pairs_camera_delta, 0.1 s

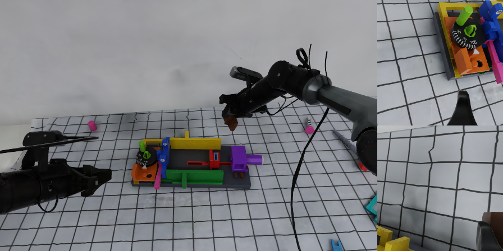R 122 -36 696, -41 32 85, 91 17 38, 22. L -193 101 483, 43 3 90, 90 -3 -43, 52. Camera 577, -4 -69 -72

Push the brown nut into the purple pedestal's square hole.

R: position x=-34 y=+15 z=-24 rotation rx=-3.5 ry=-4.6 rz=+3.4 grip=-22 | L: position x=+5 y=+3 z=+6 rotation rx=-2.0 ry=-2.8 rz=-5.6 grip=-1
